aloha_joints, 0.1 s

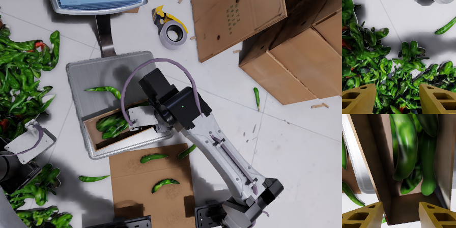R joints 32 127 117 -78 1 -66, 374 47 208, 4 1 -100, 99 14 4, 34. L joints 37 108 102 -85 0 85, 278 397 266, -1 1 -100, -75 -67 0, 44. Camera 314 177 851, 9 -26 -96, -9 -96 25
[0.645, 1.883, 1.779, -1.477, -0.001, 1.490, 0.46, 0.557, 2.218, 2.045, -1.364, 0.016, -1.151, 0.36]

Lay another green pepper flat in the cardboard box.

[0.645, 1.883, 1.779, -1.477, -0.001, 1.490, 0.46, 0.478, 2.087, 1.856, -1.304, 0.002, -0.993, 0.39]
